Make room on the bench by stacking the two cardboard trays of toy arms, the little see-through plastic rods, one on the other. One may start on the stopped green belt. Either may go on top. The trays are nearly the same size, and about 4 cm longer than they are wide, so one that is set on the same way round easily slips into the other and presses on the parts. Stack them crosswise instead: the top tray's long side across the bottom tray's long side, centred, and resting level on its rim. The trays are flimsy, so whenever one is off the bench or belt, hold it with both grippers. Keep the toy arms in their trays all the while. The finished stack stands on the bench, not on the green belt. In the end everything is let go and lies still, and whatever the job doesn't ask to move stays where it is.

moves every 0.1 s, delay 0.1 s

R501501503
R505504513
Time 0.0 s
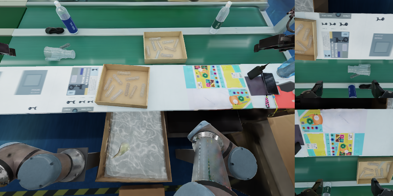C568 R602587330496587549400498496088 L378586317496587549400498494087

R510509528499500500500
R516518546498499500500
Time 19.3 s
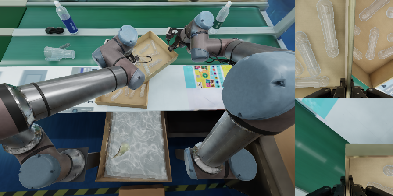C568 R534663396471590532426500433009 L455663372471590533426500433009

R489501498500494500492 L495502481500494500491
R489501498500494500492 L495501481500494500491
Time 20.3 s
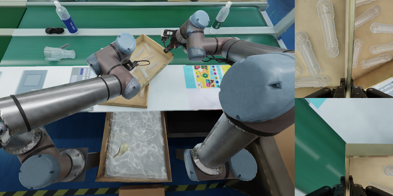C568 R526663393467590528435500424009 L451663359467590528436500423009

R487500498500494500492 L496502481500494500491
R487500497500494500492 L496502480500494500491
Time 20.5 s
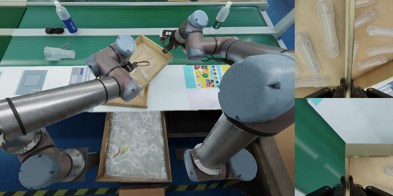C568 R524663393466590527437500422009 L451663356466590527438501422009

R485501497500493500492 L495502478500494500491
R484501496500493500492 L495502477500493500491
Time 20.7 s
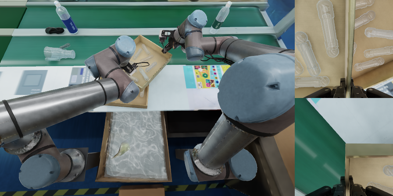C568 R523663392466590526439500420009 L450663354466590527440501420009

R483501496500493500492 L495501476499493500491
R483501496500493500492 L495501475499493500491
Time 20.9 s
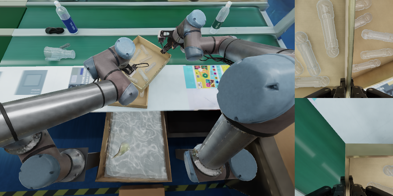C568 R521663392465590525442500419009 L449663351465590526442501418009

R482501496500492500492 L495501475499492500491
R482501496500492500492 L495502475500492500491
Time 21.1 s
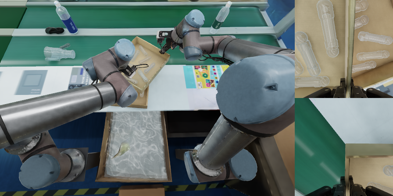C568 R519663391464590524444500417009 L449663349464590525445501417009

R486501497500494500492 L497502480500494500491
R486501497500494500492 L497502480500494500491
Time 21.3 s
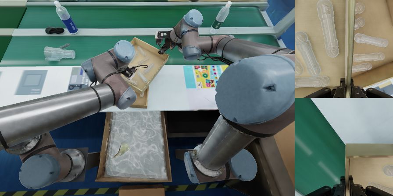C568 R517663390464590523447500415009 L448663346463590523447501415009

R485501496500494500492 L497502480500494500491
R484501496500493500492 L496501478500493500491
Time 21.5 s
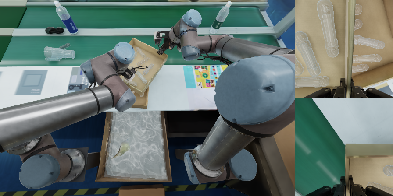C568 R515663390463590522449500414009 L447663343463590523449501414009

R482500495500493500492 L496501477499493500491
R481500495500492500492 L496501476499492500491
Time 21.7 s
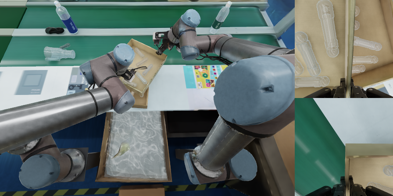C568 R513663389463590521451500413009 L447663341462590522452501412009

R481501495500492500492 L496501475499492500491
R480501495500492500492 L496502475500492500491
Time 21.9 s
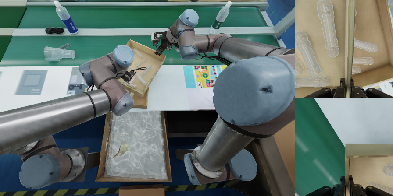C568 R511663388462590520454500411009 L446663338462590520455501411009

R480501495500492500492 L496502474500492500491
R485501496500494500492 L497502480500494500491
